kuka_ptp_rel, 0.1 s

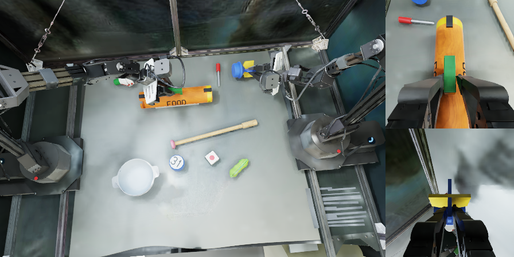R joints -79 7 65 -52 -51 -41, 295 -273 56, 50 73 -47, -68 0 -73, 6. L joints 36 13 24 -57 26 81, 219 33 91, 1 -69 -73, -100 -1 -1, 16. Camera -181 -17 835, 32 -1 -95, -9 -100 -1

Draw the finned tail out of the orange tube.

R: PTP_REL {A1 -0.25, A2 1.05, A3 -0.10, A4 0.26, A5 -0.92, A6 -0.71}
R: GRIP(0.0)
L: GRIP(0.0)
